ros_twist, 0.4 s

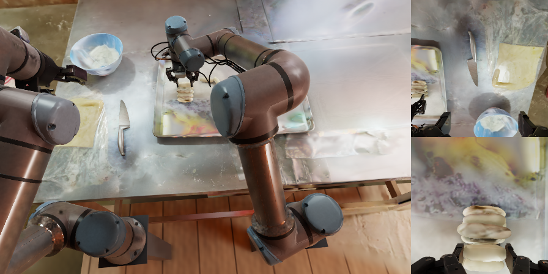R 627 66 61, 1 -1 -100, 7 100 -1, 57. L 373 371 405, 46 2 -89, 1 100 3, 87. Camera -108 19 927, 47 -3 -88, -8 -100 -1

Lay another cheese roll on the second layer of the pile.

right_twist: {linear: {x: 0.000, y: -0.001, z: -0.003}, angular: {x: 0.00, y: 0.00, z: 0.00}}
right_gripper: {position: 0.018}
left_twist: {linear: {x: 0.000, y: 0.000, z: 0.000}, angular: {x: 0.00, y: 0.00, z: 0.00}}
left_gripper: {position: 0.087}
